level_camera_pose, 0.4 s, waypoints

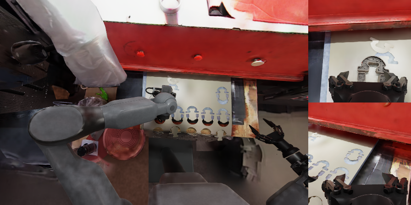R 573 728 3, -33 55 76, 92 -1 40, 89. L 60 780 191, 5 90 44, 99 0 -12, 89. Camera 886, 0 99 16, 100 0 0
R643682251467555576592499540089 L515695298505590544599500488089

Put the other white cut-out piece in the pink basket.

L525695309504590543600500491089
